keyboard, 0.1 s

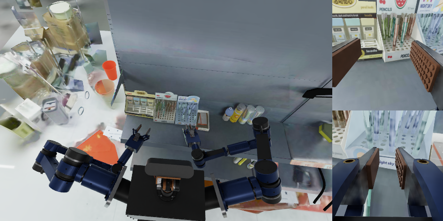R 182 1212 640, -11 37 92, 99 -1 12, 20. L -116 1136 584, 40 21 89, 91 0 -41, 58. Camera 1272, 2 84 54, 100 -2 0

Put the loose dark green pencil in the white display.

R> a1 f6 s9 k7 q1 l1 z9
